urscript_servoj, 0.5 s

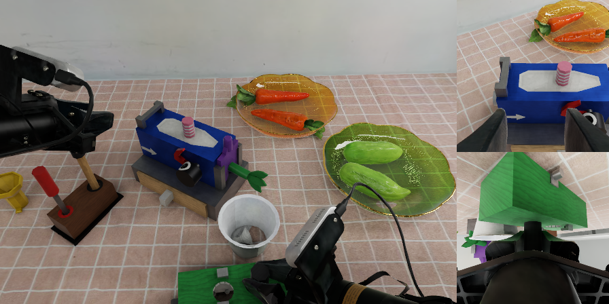R joints 54 86 -20 2 -32 2, 207 -11 84, 51 69 -51, -78 62 4, 24. L joints 6 72 -51 -69 35 82, 366 210 246, 75 -45 -48, -51 -86 0, 36. Camera 13 19 529, 70 1 -71, -1 -100 -3
servoj([0.9443, 1.4988, -0.3487, 0.0351, -0.5634, 0.0270]) # right
rq_move(195) # right
servoj([0.1077, 1.2558, -0.8854, -1.1995, 0.6114, 1.4338]) # left
rq_move(166) # left

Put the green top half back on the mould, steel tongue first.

servoj([0.9741, 1.2698, -0.4560, 0.2057, -0.2530, -0.1186]) # right
rq_move(255) # right
rq_move(164) # left
